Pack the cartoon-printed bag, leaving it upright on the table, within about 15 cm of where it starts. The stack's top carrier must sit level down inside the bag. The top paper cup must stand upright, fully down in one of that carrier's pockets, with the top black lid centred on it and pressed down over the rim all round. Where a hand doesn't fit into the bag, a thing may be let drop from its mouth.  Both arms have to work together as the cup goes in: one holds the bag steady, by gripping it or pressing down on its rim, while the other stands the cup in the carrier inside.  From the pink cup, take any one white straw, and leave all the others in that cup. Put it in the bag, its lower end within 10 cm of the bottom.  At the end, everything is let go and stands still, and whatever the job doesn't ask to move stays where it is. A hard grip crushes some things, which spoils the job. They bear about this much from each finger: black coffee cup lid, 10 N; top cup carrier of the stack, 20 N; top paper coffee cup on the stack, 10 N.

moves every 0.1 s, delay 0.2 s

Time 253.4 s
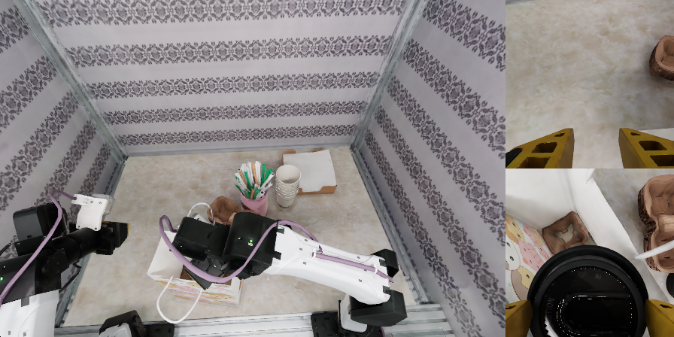C550 R474641300467591526563501578075 L411638321509571570599498489030

R503497498500500505500
R504494498501500505500
R504491498501500505500
R503488499501499506500
R504489499501499505500
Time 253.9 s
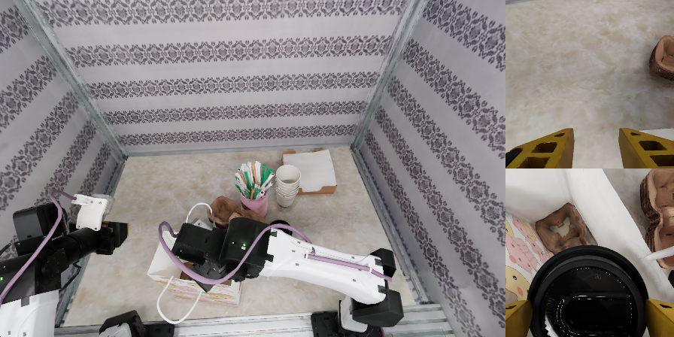C550 R474646300470592525563500578075 L411638321509571570599498489030

R505489499500500505500
R504488498500500504500
R504490499500499504500
R502494499
R500498499
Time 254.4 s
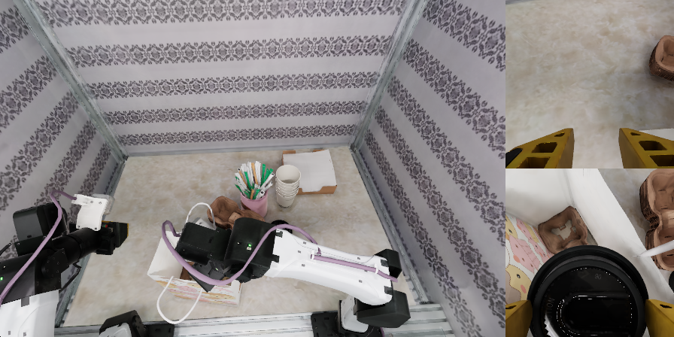C550 R475644299467591526563501578075 L411638321509571570599498489030

hold
R499503500
R499503500
R499503499
R499502498
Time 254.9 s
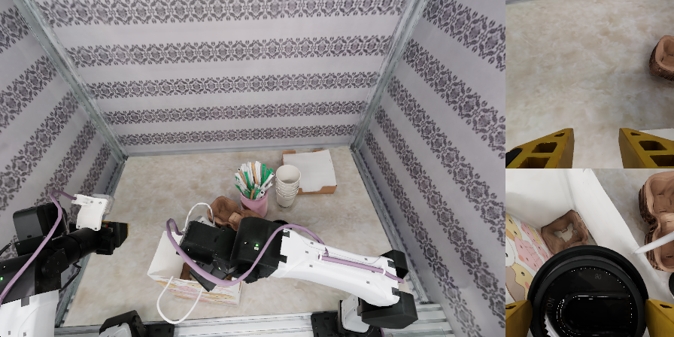C550 R475643299465590526563502578075 L411638321509571570599498489030

R499502499
R499502500
hold
hold
R499502500
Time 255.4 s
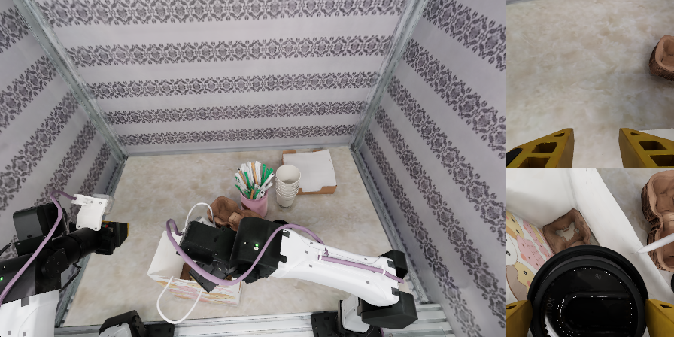C550 R475643299464590525562503578075 L411638321509571570599498489030

R499502501
R499503502
R499504502
R499504502
R499503502
R499501502
R500501502
hold
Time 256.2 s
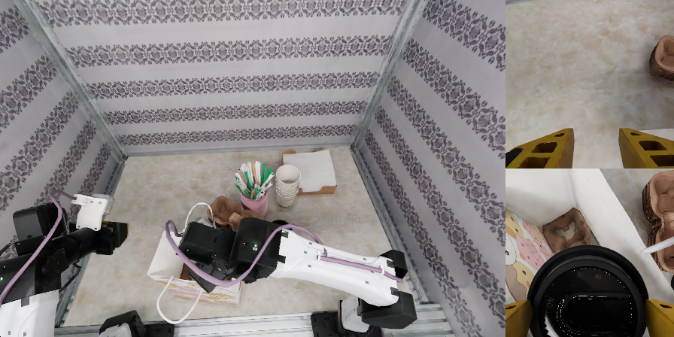C550 R475644299464590525561503579075 L411638321509571570599498489030

hold
hold
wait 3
R500501500500501500514
R500501500500501500508
hold
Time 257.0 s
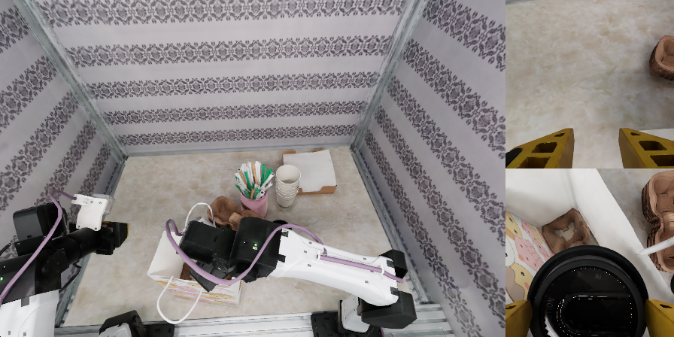C550 R475644299464590525562503579077 L411638321509571570599498489030

hold
hold
hold
hold
hold
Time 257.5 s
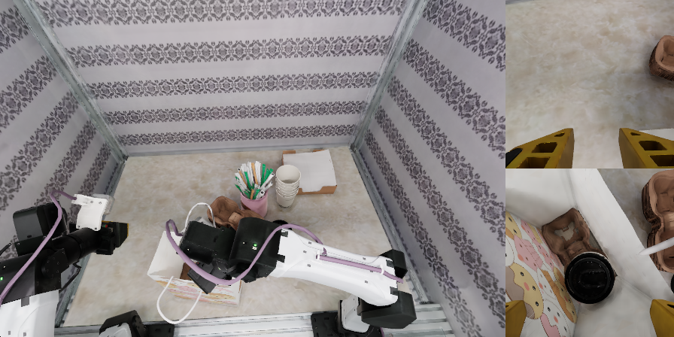C550 R475644299465590525562503579083 L411638321509571570599498489030

hold
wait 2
R497501500500496499494
R495502501500492498494
R490505501499485496488
R485507502498478495488
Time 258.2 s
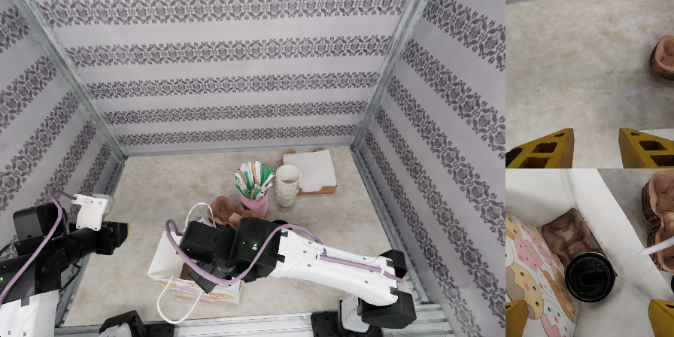C550 R475644299465590525562503579079 L411638321509571570599498489030

R482506502497474495488
R482503500497471495488
R483503497497469494488
R486504495496469493488
R489510495496473492488
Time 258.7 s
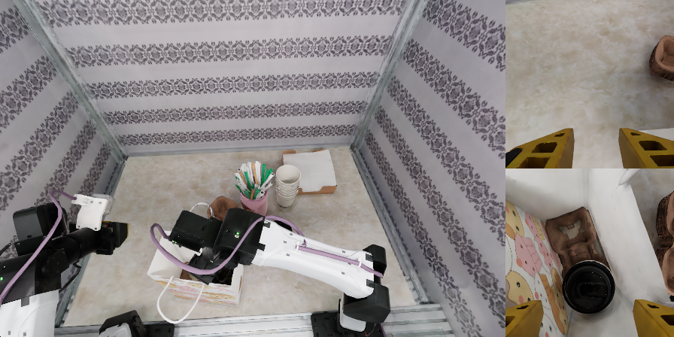C550 R469648302466593516544500590058 L411638321509571570599498489030

R492514494495477491488
R494519494495483490488
R495521495495488490488
R497523495495492490488
R498523495496494490488
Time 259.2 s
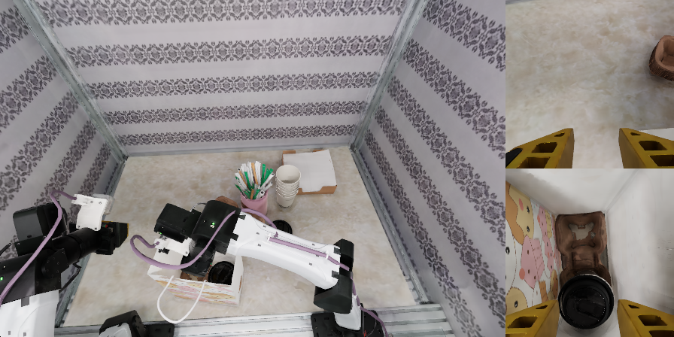C550 R462654302471596506521500598036 L411638321509571570599498489030

R499522495496495490490
R501521495496496491495
R504521496496496491500
R506521495497497491500
R506524495497497492500
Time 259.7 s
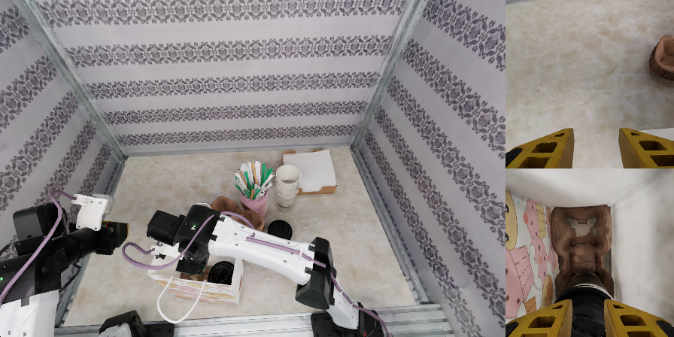C550 R459664303481598503518501598020 L411638321509571570599498489030

R507526495497497492500
R506527495497497493500
R502517496498497496500
R500514496498497497500
R499512496499497498500
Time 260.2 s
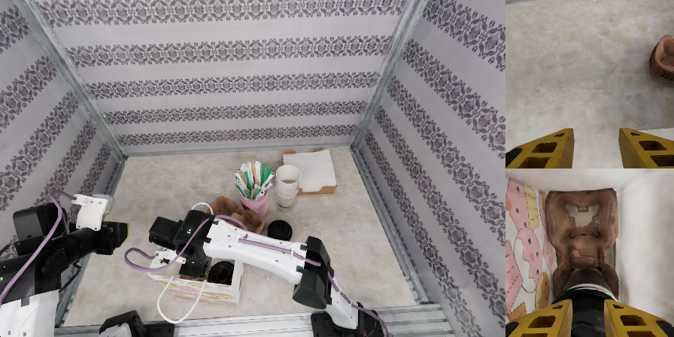C550 R461671302488599501518501598020 L411638321509571570599498489030

R500515496498497497500
R501516496498497497500
R501514496498497498500
R501515495498497497500
R501510496499497498500
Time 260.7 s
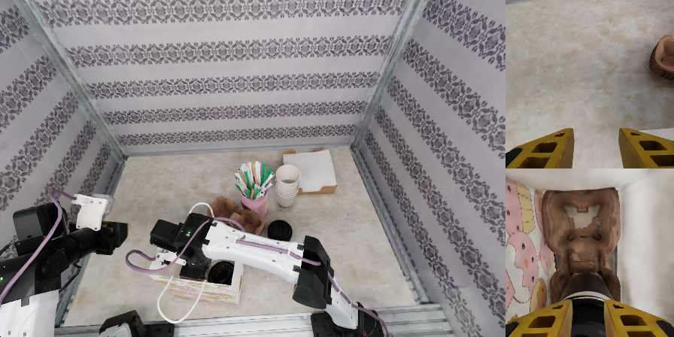C550 R460675302488599501518501598020 L411638321509571570599498489030

R500506496499497499500
R501505495499497498500
R502503495498497498500
R503502495498497498500
R503502495499497498500
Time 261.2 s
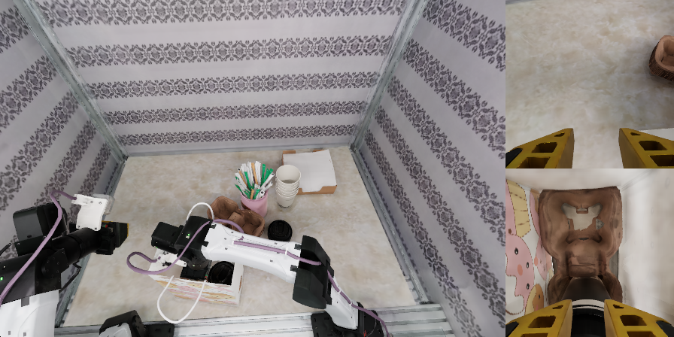C550 R460677302489599501518501598020 L411638321509571570599498489030

R503502495499497498500
R503502496499497498500
R503502496499498498500
R502502497
R502502498
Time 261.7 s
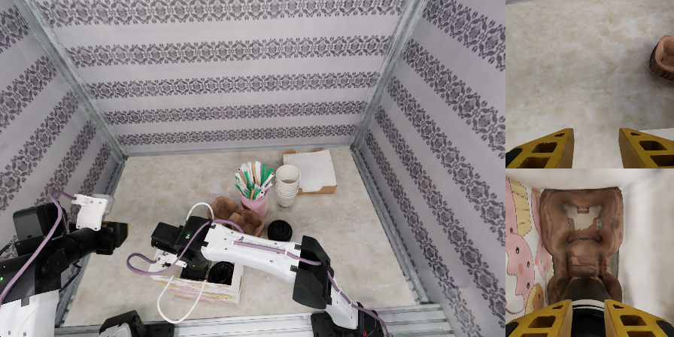C550 R460677302489599501516501599020 L411638321509571570599498489030

R502502499
R502502499
R502502499
R502502499
R502502499
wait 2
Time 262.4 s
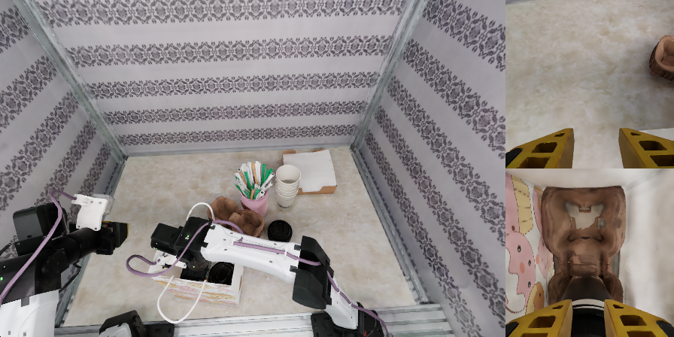C550 R460678302489599500515501599020 L411638321509571570599498489030

hold
R504500499
R508500499
R515498497500501499500
R519492497
R520484498501501504500
R525482498501501503500
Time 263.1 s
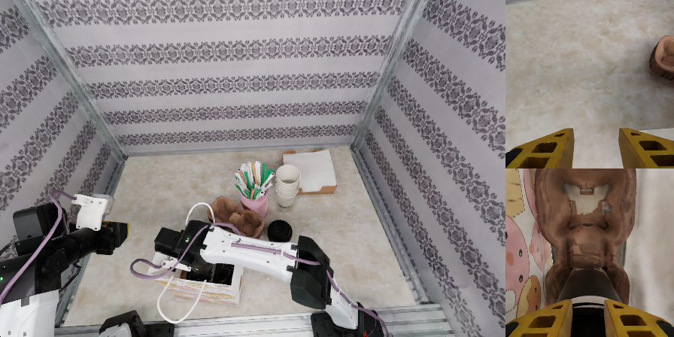C550 R464682301496600499515502599020 L411638321509571570599498489030

R520484500502501504500
R517485501502501505500
R510488503502500506500
R504491505502501506500
R500492506502501506500
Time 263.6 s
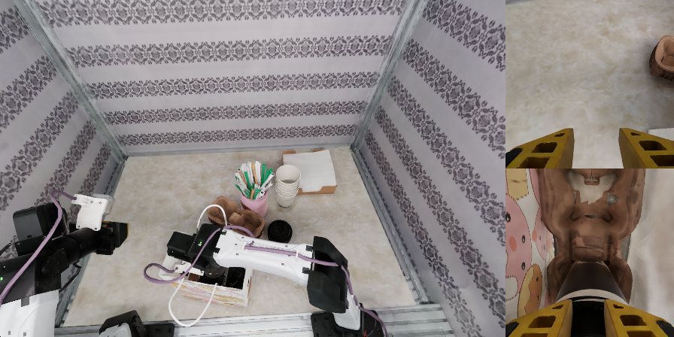C550 R473682298499600498515503599020 L411638321509571570599498489030

R500494506502501506500
R500490506502501505500
R500487506502501505500
R500482506501501504500
R501477506501501504500
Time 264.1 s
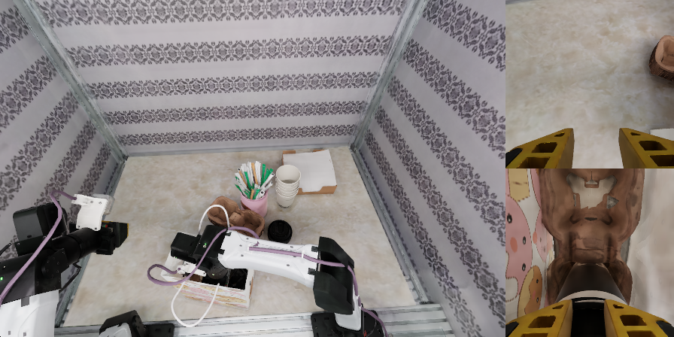C550 R474682298497600498515502599020 L411638321509571570599498489030

R498477506502501504500
R495478507502501505500
R486481509502501506500
R479485510502501506500
R474488510502501505500
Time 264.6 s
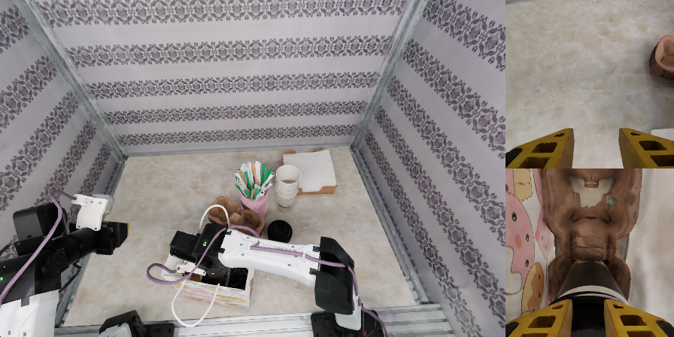C550 R474680298497600498515502599020 L411638321509571570599498489030

R476492509501501504500
R481493508501501504500
R487491507501502504500
R488489506501502504500
R487489506501502504500
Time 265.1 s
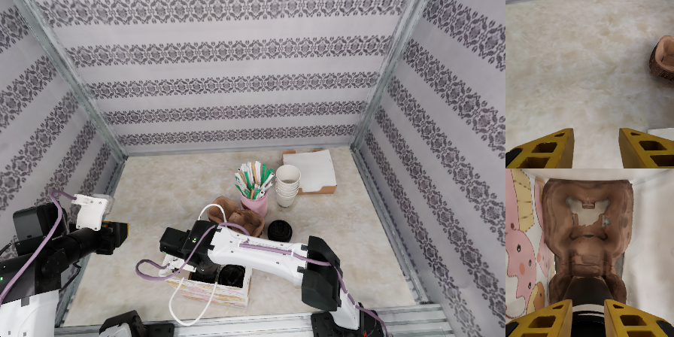C550 R467680300494600499515502599020 L411638321509571570599498489030

R485490506501502504500
R485491506501501504500
R485491505501501504500
R487491504501501504500
R490491504501502504500
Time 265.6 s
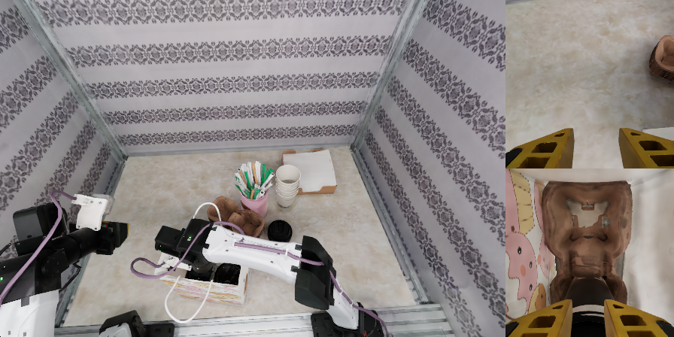C550 R463680301494600499515502599020 L411638321509571570599498489030

R493490503501502504500
R493490502501501504500
R493490502501501504500
R493490502501501504500
R494491502501501504500
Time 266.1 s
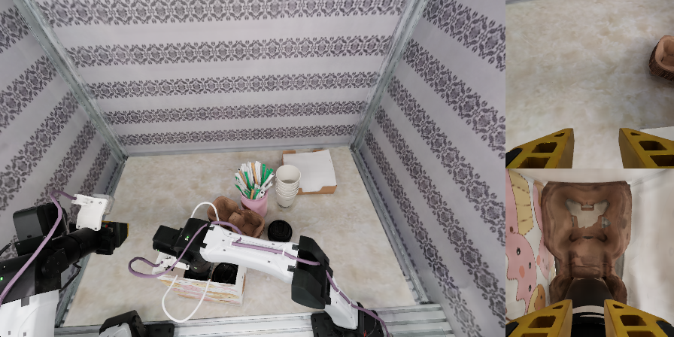C550 R462680301493600499515502599020 L411638321509571570599498489030

R496494502
R498497501
R498497501
R498497501
R498497501
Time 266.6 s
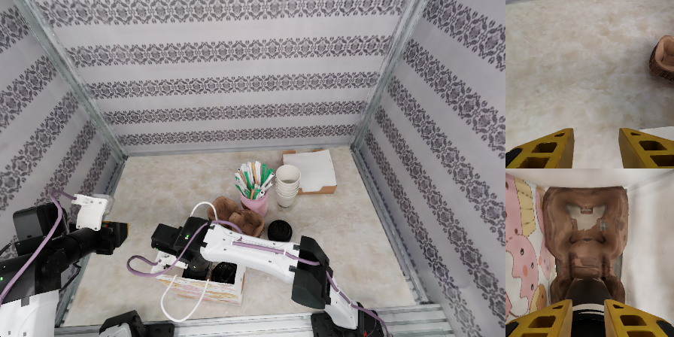C550 R461678301491600500515501599020 L411638321509571570599498489030

R498497501
R498497501
R498497501
R499498501
R499498500
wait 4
R502498501
R505497502
R506497502
R507496501
R507492500
R507488500
R507482500
R507475500
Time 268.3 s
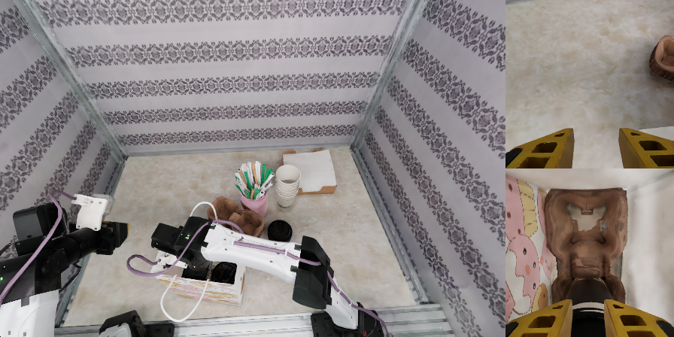C550 R461677301490600500515502599020 L411638321509571570599498489030

R508470500500500500500
R511472499500500499500
R513475498499500500500
R513477498499500501500
R514475498500500503500
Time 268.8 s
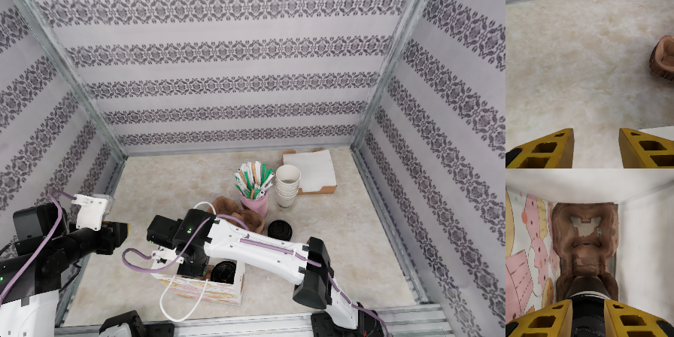C550 R459667302484599502515501599020 L411638321509571570599498489030

R513466499501500506500
R512469500501500506500
R510478501501500503500
R509490501
R508497501
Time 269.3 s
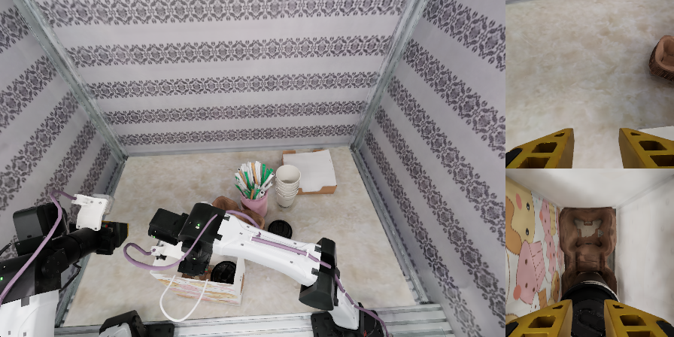C550 R461659301478597502515502599020 L411638321509571570599498489030

R508499501
R508498501
R507498502
R505498502
R503497501
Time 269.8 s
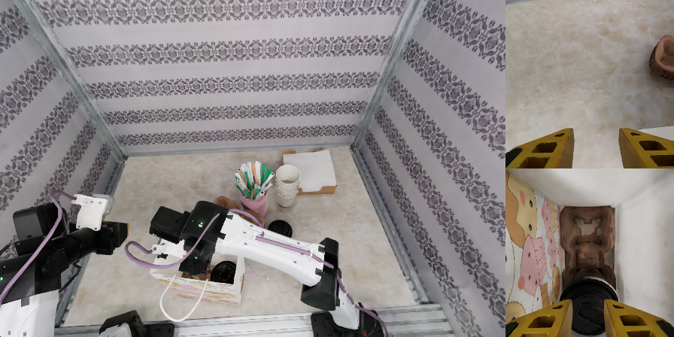C550 R462658301478598502516502599020 L411638321509571570599498489030

R501497500
R500497500
R500497500
R500498500
hold
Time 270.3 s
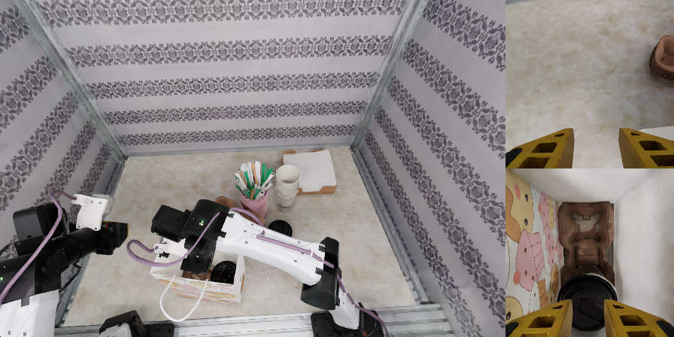C550 R463658302479598501516502599020 L411638321509571570599498489030

hold
hold
hold
hold
R500493500500500503500
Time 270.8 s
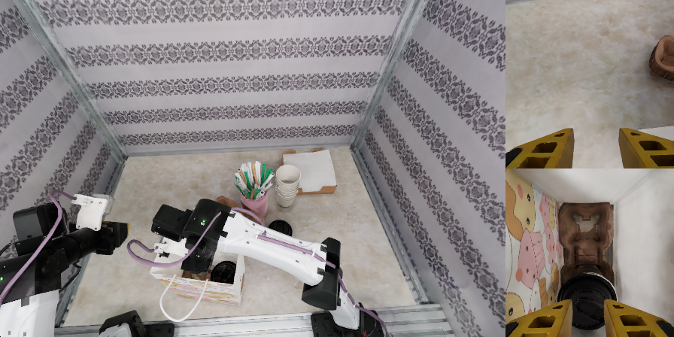C550 R463657301478598502515502599020 L411638321509571570599498489030

R502484500501500505500
R506467499502501510500
R510454499502502515500
R522450500502506516500
R532452500501509516500
R537469505499512511500
R534484510498514508500
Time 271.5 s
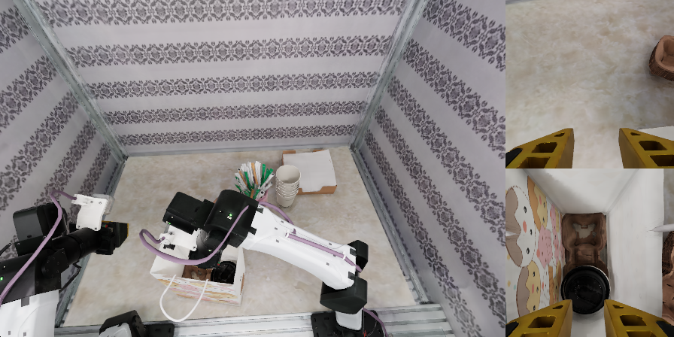C550 R469641301465593506517500599020 L411638321509571570599498489030

R524497513497514506500
R520506520495515504500
R519509527495516505500
R519509531495516505500
R520509531495516506500
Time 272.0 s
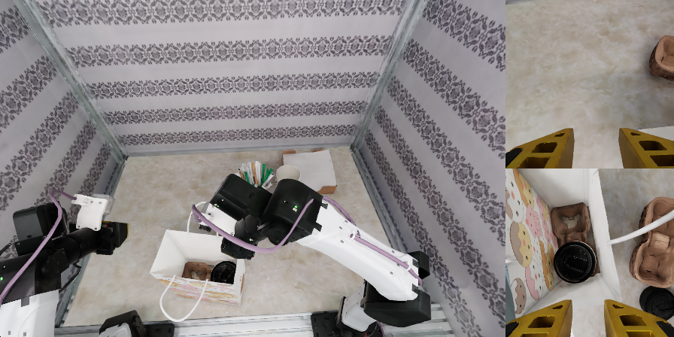C550 R485633304458590511530502595020 L411638321509571570599498489030

R519508531495515506500
R519509531495515506500
R519510532495515506500
R520511532496515506500
R520510533496515506500
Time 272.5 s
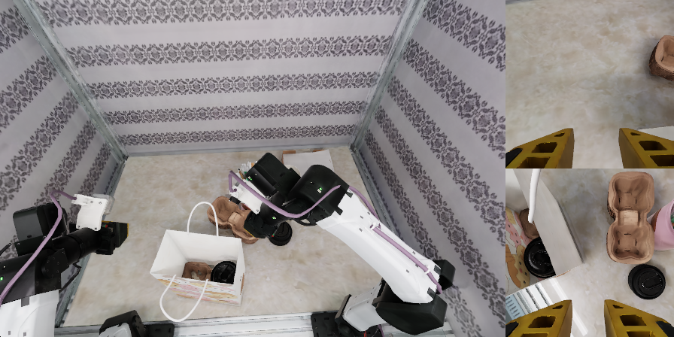C550 R499635319459590516552508585020 L411638321509571570599498489030

R519511535497515507500
R517513537497514507500
R514515536498513507500
R510517538500513509500
R507520541501513510500
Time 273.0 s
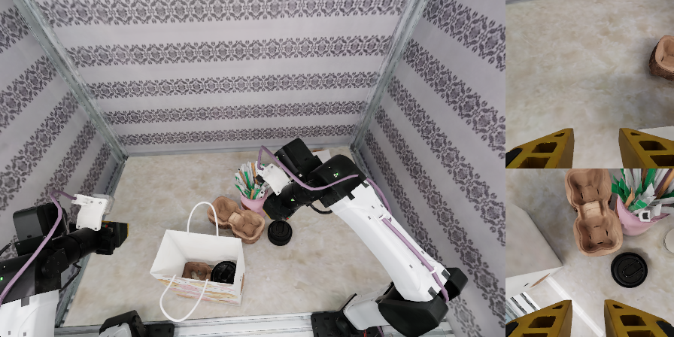C550 R512638331460589522569514571020 L411638321509571570599498489030

R504519541503512510500
R500519544505513512500
R497520546507513513500
R496521546507513513500
R494512538507510511500
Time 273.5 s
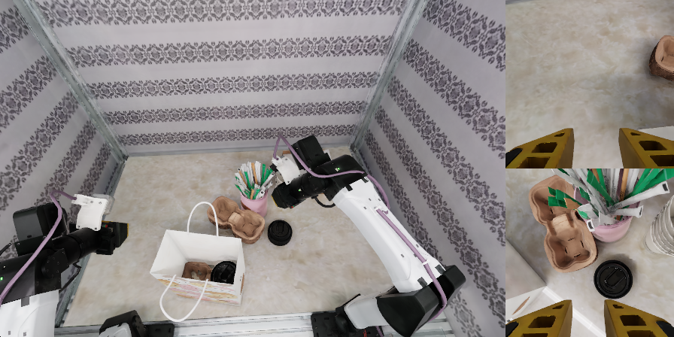C550 R518646344459587528579519558020 L411638321509571570599498489030

R493509535507508510500
R492509532507507510500
R494514530505507509500
R495514527504507508500
R494511525504506507500
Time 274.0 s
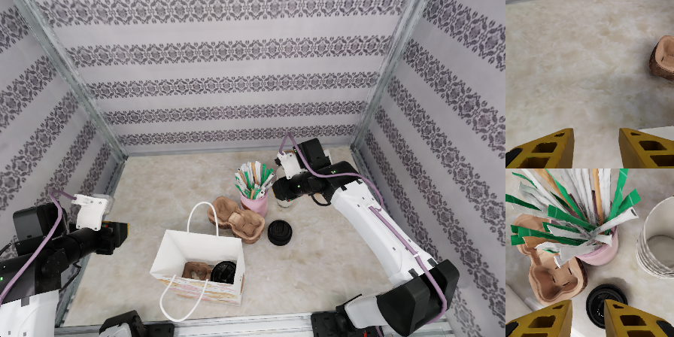C550 R518651354455581538583522551020 L411638321509571570599498489030

R494511523503505507500
R495513521502504506500
R496514520501504505500
R496516519501504505500
R495517519500504505500
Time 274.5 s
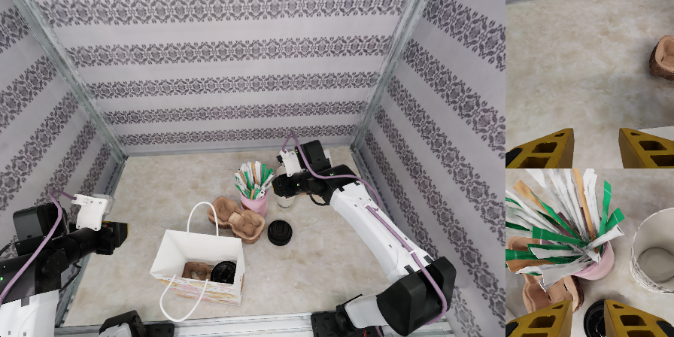C550 R518652359454577544585524547020 L411638321509571570599498489030

R495517516499503504500
R495515515499502504500
R495516513499502503500
R495516512498502503500
R495517511498502503500
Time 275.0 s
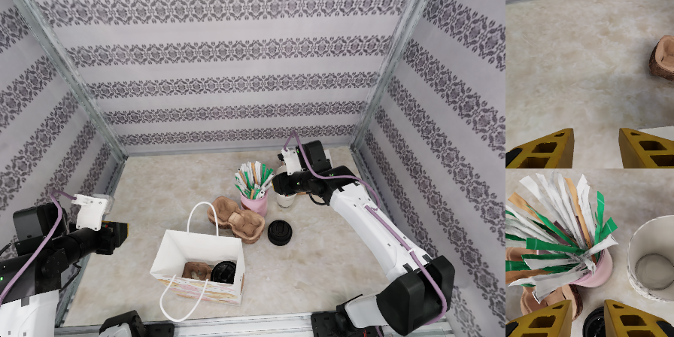C550 R518652361453575547585525546020 L411638321509571570599498489030

R495517510498501502500
R496515509
R497507506
R498500504
R499497502
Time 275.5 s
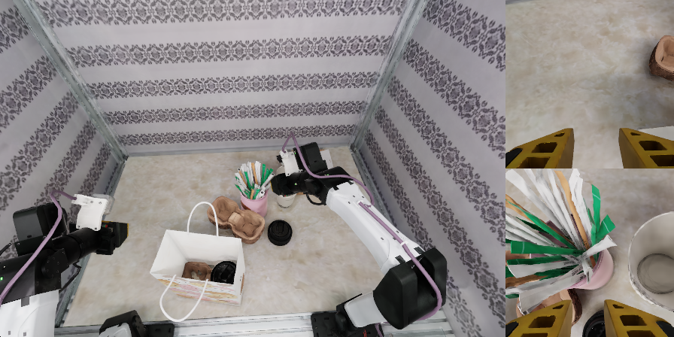C550 R517656363453575546586527544020 L411638321509571570599498489030

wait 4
R499502500
R498505500
R495510503
R493515505
R491517507
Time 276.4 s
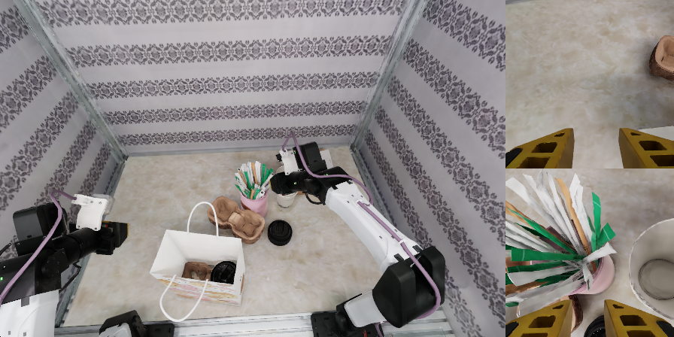C550 R517656365452574547585528544020 L411638321509571570599498489030

R491516507
R492510506
R491507505
R492506505
R492508505
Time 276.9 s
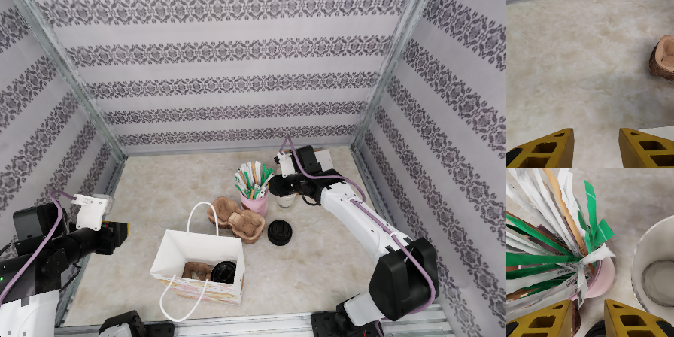C550 R515662367452575546585529543020 L411638321509571570599498489030

R493509505
R493510505
R493509504
R494507503
R496505502
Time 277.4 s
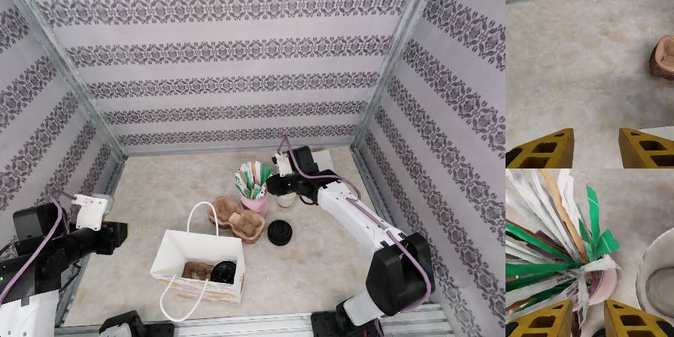C550 R514663368451574546585529544020 L411638321509571570599498489030

R497503501
R497503501
R498503501
R498503501
R498503500
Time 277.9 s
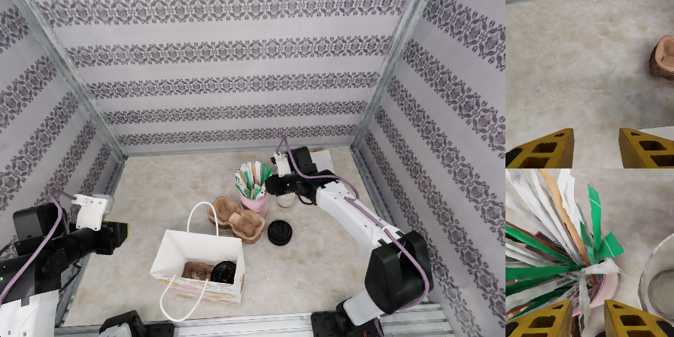C550 R513664369451574546585530544020 L411638321509571570599498489030

R499502501
hold
hold
hold
hold
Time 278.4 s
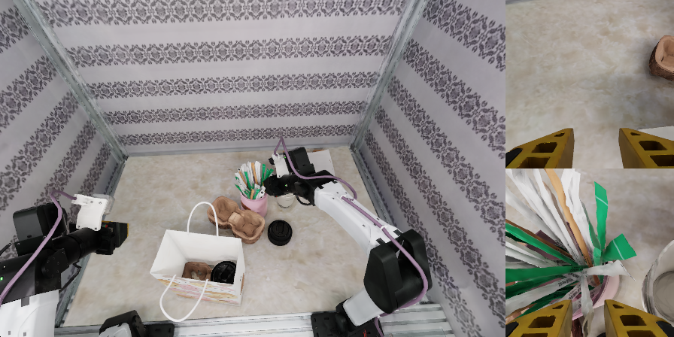C550 R512665369451574546585528544020 L411638321509571570599498489030

hold
hold
R500500500500500500495
R500500500500500500495
R500499500500500500494
R500499500500500500494
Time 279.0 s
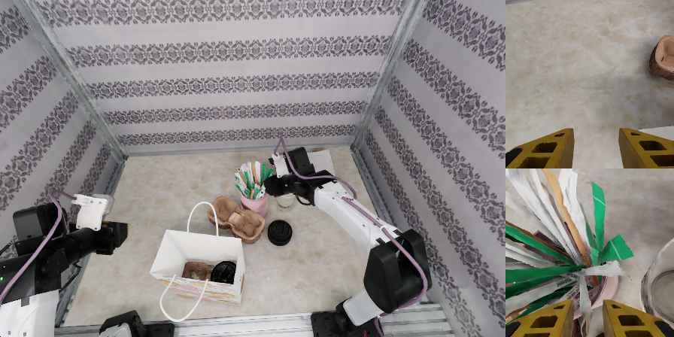C550 R512665369452574546585528544017 L411638321509571570599498489030

R500500499500500500495
R500500499500500500495
R500500500500500500495
R500500500500500500495
hold
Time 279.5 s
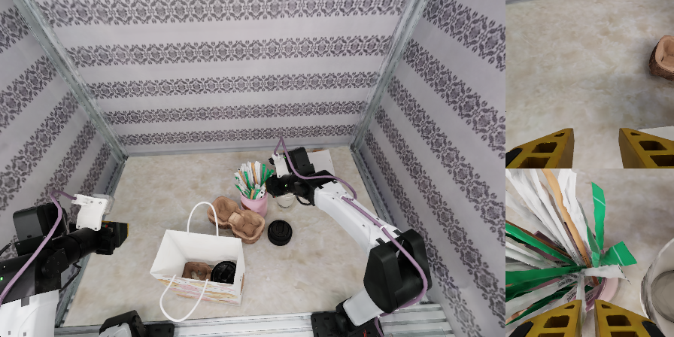C550 R512665369452574546585528544006 L411638321509571570599498489030

R502501499
R502501499
R502501499499500500507
R502501499
R502501499
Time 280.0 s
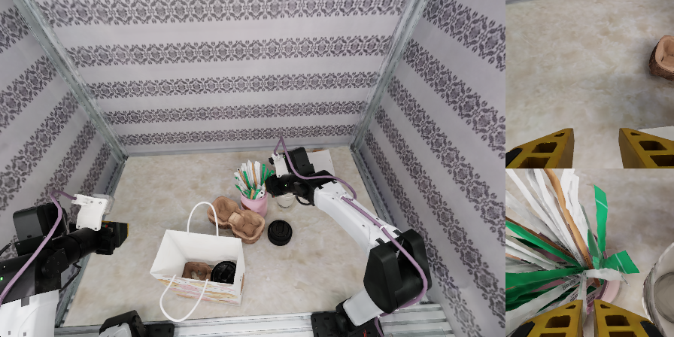C550 R512665369451574547585529544005 L411638321509571570599498489030

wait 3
R500501498
R500501498
hold
hold
R500501498
hold
hold
R503497498
R505492497
R509483496
R514473495
R519460494
R521448494503500500500
R521438493505499501500
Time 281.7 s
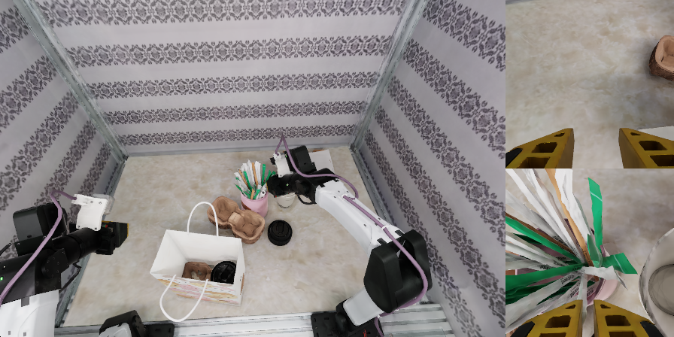C550 R514664368453576544586529542005 L411638321509571570599498489030

R521433491506499502500
R521432490506498502500
R521434488505498502500
R513450489505497502500
R506468491504497502500
